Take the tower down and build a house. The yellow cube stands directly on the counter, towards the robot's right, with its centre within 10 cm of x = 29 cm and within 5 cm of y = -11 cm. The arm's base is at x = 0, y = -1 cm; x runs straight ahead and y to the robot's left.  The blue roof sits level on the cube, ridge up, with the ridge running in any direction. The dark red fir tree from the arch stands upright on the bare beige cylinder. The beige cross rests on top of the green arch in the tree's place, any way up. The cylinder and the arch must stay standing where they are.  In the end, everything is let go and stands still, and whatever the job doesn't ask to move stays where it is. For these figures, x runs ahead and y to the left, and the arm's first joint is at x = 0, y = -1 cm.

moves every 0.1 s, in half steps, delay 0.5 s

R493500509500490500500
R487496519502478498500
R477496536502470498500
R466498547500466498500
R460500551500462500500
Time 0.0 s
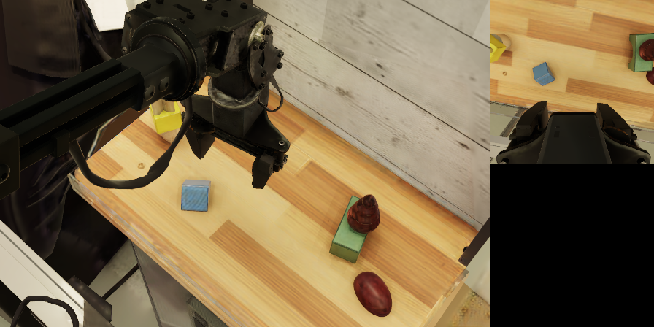C557 R496617326497600499414498551052

R460500551500460500500
R460502547498460498500
R461502545498458498500
R465504543500456500500
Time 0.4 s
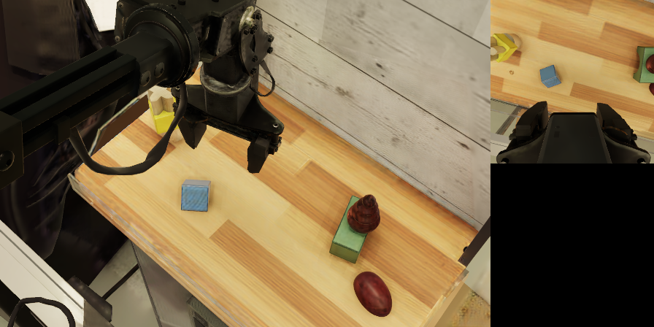C557 R493617330498600500408498540052

R469504541500458498500
R469504537500462498500
R470506532500462498500
R474510528498464498500
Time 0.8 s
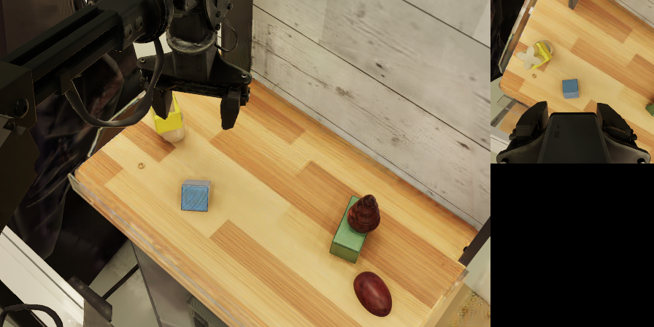C557 R486617341498600499401498515052

R478510526498468498500
R485506517500478498500
R491510509500484498500
R493512509500484498500
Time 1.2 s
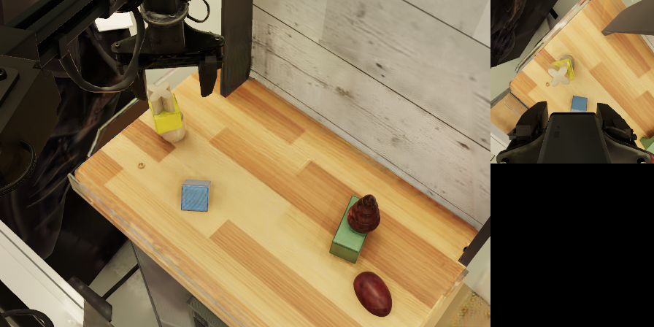C557 R480618348498600499401498488052

R493512509500486498500
R496512506502490498500
R498512506504494498500
R498512504
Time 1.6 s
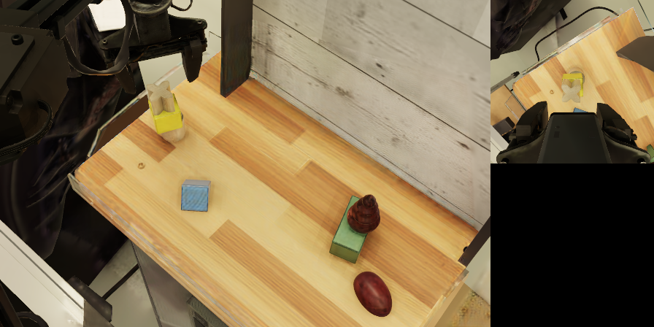C557 R477620352498600498404498471052

R498510504
R498512502
R498510500
R498504500
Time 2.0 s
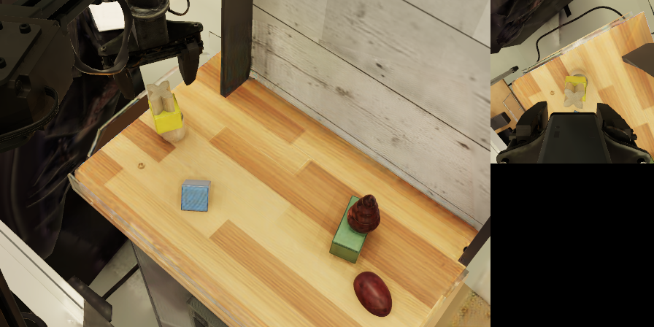C557 R476622353499600496406497465052

hold
hold
hold
hold
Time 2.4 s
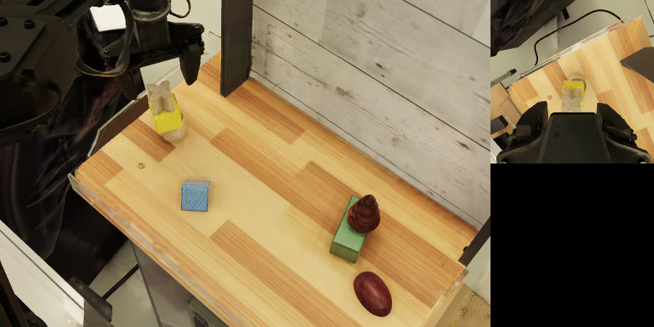C557 R476624354499600498406498465052

hold
hold
hold
hold
R500512500
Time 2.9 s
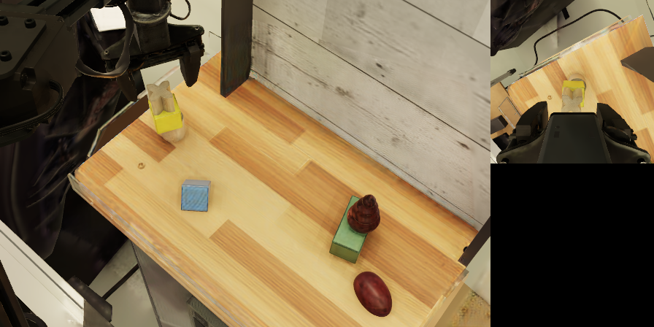C557 R476624354499600498407498464052

R500522500
R500530498
R500530498
R500526498
R500520498
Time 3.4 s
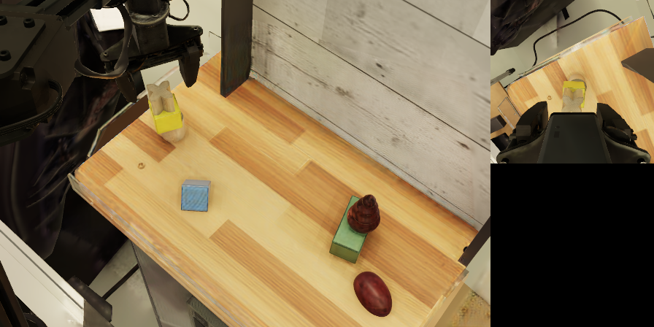C557 R476625354500600498407499463052

R500518500
R500518500
R500514498
R500514498
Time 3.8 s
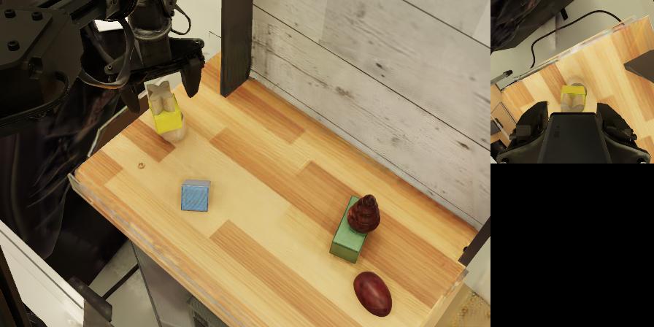C557 R476630354500600499407500463052

R500516500
R500510498498500502460
R498506498498500502460
R498502500500502500462
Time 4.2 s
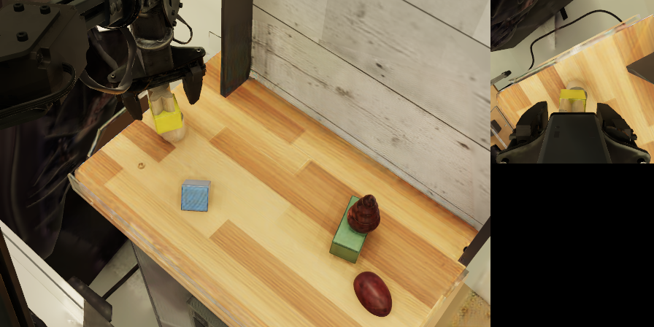C557 R476633354500600499407500463052

R500502498500502500471
R500502498500502502471
R498502500500502502471
hold
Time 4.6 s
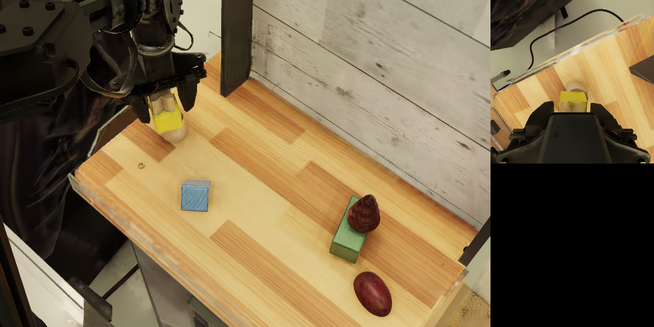C557 R476635354500600498407500462034

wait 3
R502490498
R502478498
R514474479500508500490
R529474460498514500490
R536478447498516500490
R547484440500522500490
R548488442502522500490
R548490444502522500490
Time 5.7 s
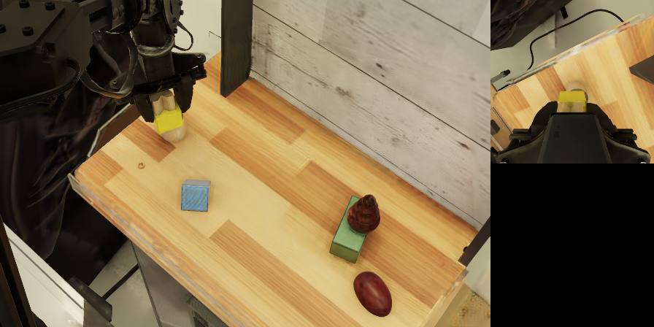C557 R476634354500600498407500462029

R548494444502526498490
R544494448502524498490
R544494450504526500490
R548498446504530500490
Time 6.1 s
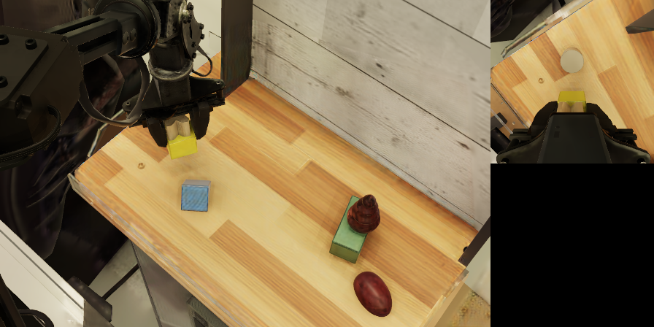C557 R482632343499600496404498472029

R541498455502524498490
R539498455502528498490
R542500449504532498490
R535498461502524500490
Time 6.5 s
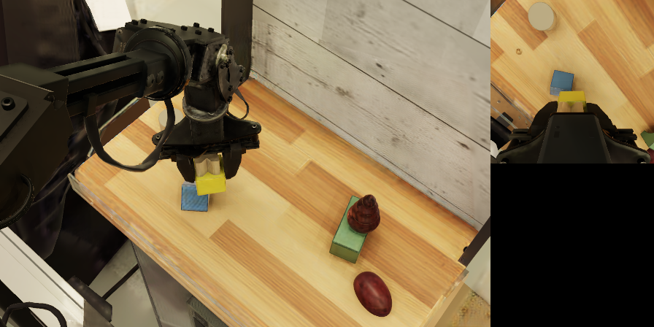C557 R490632332499600496401498488029

R535500461502526500490
R538504453502534498490
R542506447502538498490
R540504451502536498490
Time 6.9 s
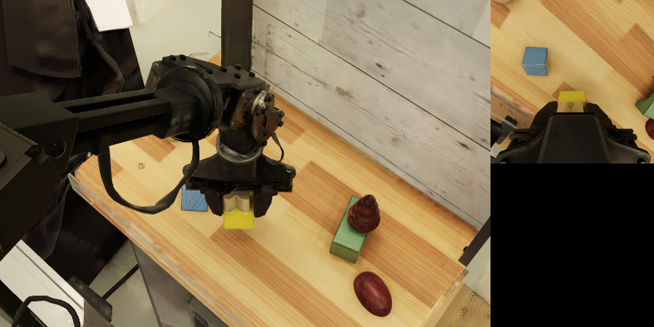C557 R498634322499600496400499506029

R537506455502536498490
R533508459502532500490
R520504474502522500490
R516506479500520500490
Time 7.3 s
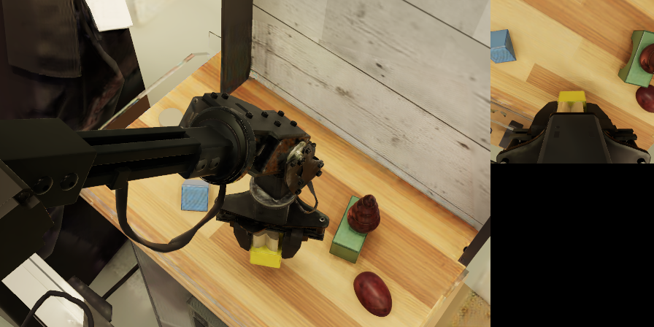C557 R505635313498600497403499524029

R515510481500518500490
R515510481500518500490
R509504487500512502490
R506506494500506502490
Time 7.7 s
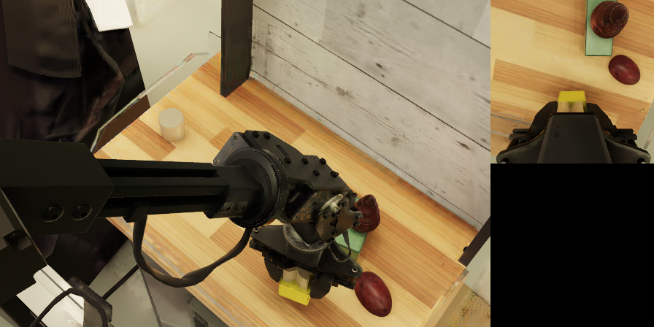C557 R512636305500600499410500543029

R506510496
R506514496
R504508498
R502510498
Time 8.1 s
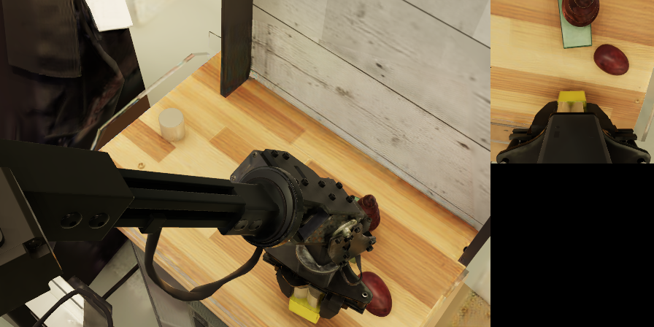C557 R514638302499600499415500552029

R502512500
R502508498
hold
hold
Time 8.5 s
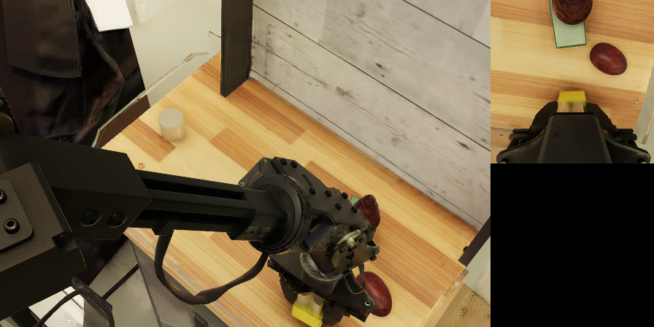C557 R515640301499600499416500554029

hold
hold
hold
hold
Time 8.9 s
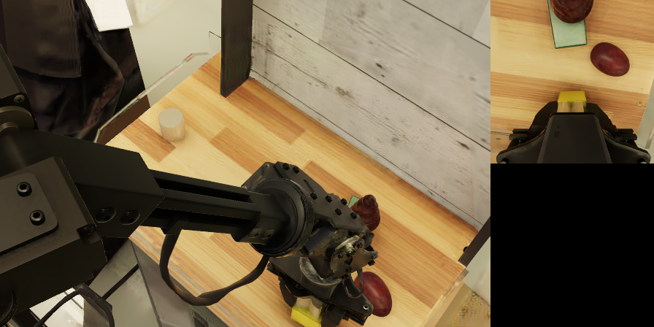C557 R515642301499600499416500554029

R500500500500502500514
R500500500500502500509
R500500500500500500507
hold
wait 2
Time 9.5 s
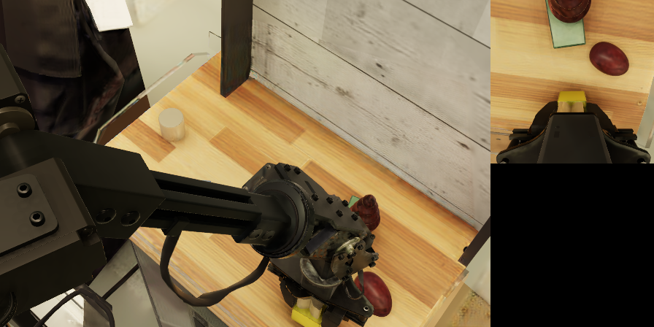C557 R515642301499600499417500555029

R500484500500500500505
R500468500500500500505
R500450504
R507432511
R518434529
R525442542502502496500
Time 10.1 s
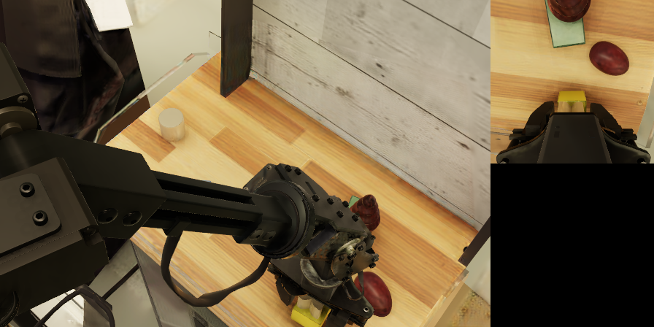C557 R515642301499600499417500555039

R530454548500506498500
R526464552500504500500
R524476550498504500500
R522484548498504502500
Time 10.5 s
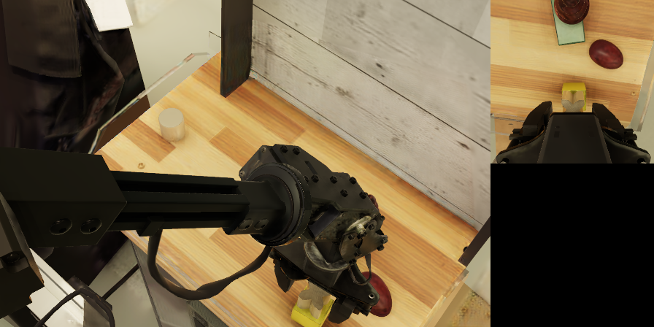C557 R515633302496600498417498556042

R520488547498504502500
R517494539498504500500
R508498525
R506500520498500502500
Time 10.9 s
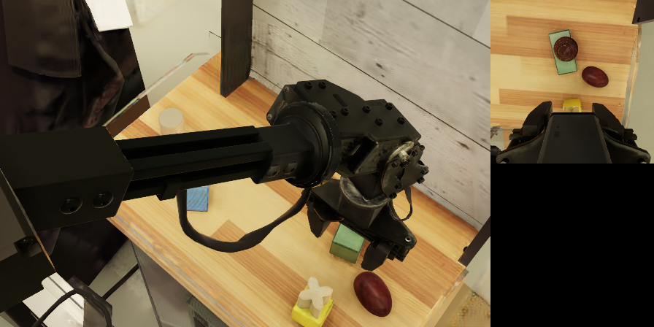C557 R522624311499600501421499561042

R508500519
R508502519
R501508514
R496512506
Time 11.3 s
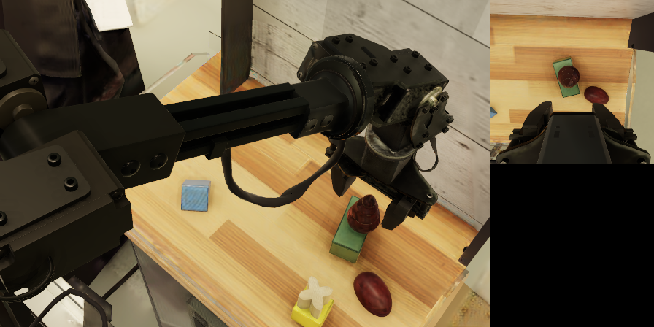C557 R527622319499600501424499565042

R496514504
R496514502
R498514504
R496510504
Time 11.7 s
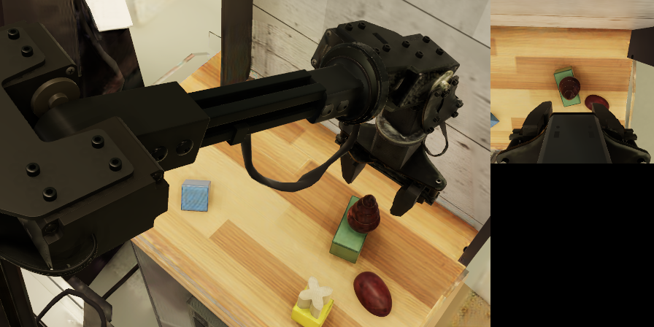C557 R529622322499600501424499565042

R496506502
R496502504
R496502502
R496504502
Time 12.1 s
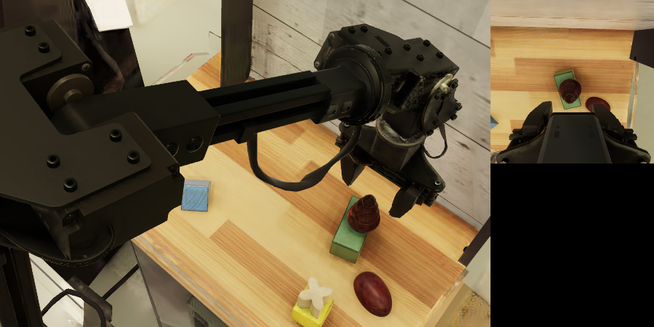C557 R529624322498600500424499565042

R496502502
hold
hold
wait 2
R500514502
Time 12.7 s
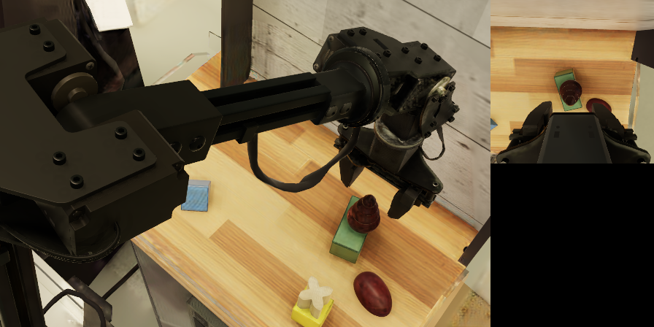C557 R529625322498600500424499565042

R500524504
R498522500
R498520498
R500518500
R500518500
R500516500
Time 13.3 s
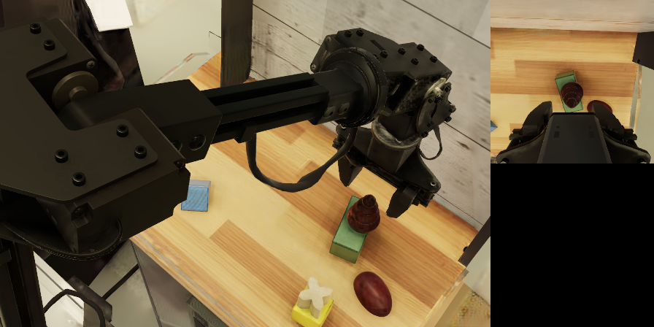C557 R529626323499600501424499565042

R498510500
R498512498
R500514500
R500512498
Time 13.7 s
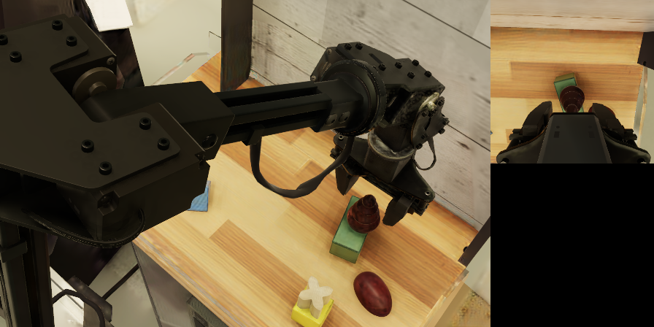C557 R529630323499600500424499565042

R498506498498502502460
R500502500498502500460
R500500500500500500472
R500500500500500500480
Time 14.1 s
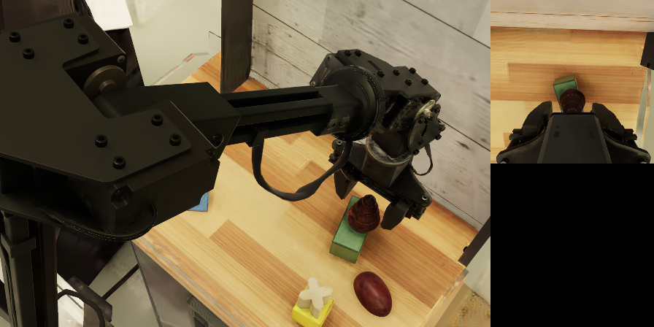C557 R529632323499600500424499564042

R500500500500498500480
R500500500500500500481
hold
hold
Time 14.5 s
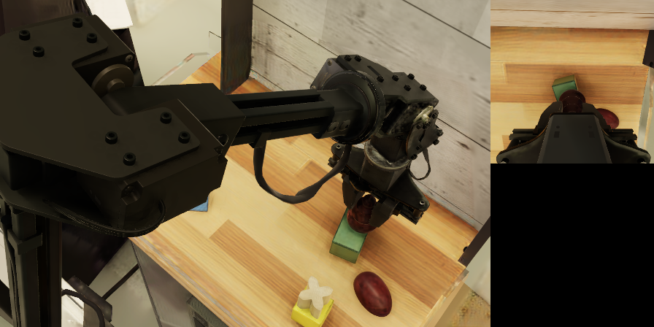C557 R529634323499600500424499565020

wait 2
R498492500
R498480500
R483476511
R464476523500498502490
R449476534500494500490
R439480537500492500490
R444484533500492500490
R442486533500490500490
R438488533498488500490
R446490528498490500490
